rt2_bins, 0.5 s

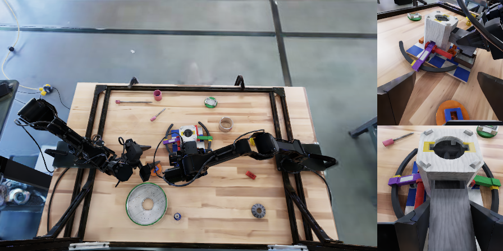R 9 -2 76, 70 8 -71, 12 -99 1, 42. L -24 155 99, 43 -78 -45, -82 -55 16, 79. Camera -314 6 1024, 42 0 -91, 1 -100 1

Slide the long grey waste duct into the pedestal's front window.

0 128 128 128 128 128 128 255 128 128 128 128 128 128 1
